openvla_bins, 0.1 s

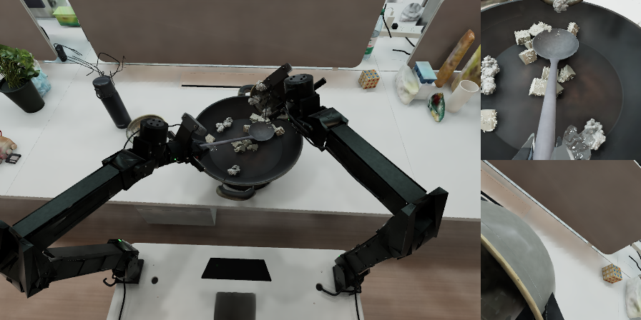R 147 -194 791, 5 -55 83, 78 -50 -38, 5. L -94 -37 804, 69 -17 70, 63 61 -48, 15. Camera 855, -2 -56 -83

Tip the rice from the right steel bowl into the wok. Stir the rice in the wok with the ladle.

128 128 128 128 128 128 0 120 126 127 124 123 126 0
